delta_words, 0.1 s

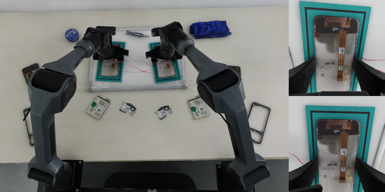R 78 831 459, -1 100 10, 99 0 14, 72. L -151 831 463, 2 99 11, 100 -1 -6, 72. Camera 847, -1 94 33, 100 1 0

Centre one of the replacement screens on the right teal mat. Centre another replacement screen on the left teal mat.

R right 1 near 1 open 12 L right 0 open 12
